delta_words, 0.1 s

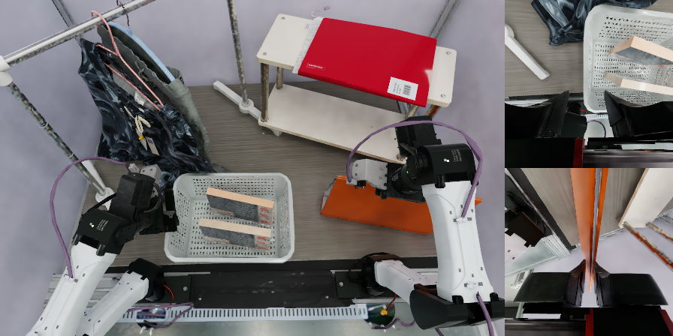R 345 697 339, 8 96 28, 20 -29 94, 14. L -258 792 312, 8 83 56, 99 -11 1, 72. Camera 961, -3 86 51, 100 3 0

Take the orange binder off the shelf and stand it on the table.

R right 1 down 8 away 1 tipnear 1 close 14 L right 0 tipaway 0 open 1
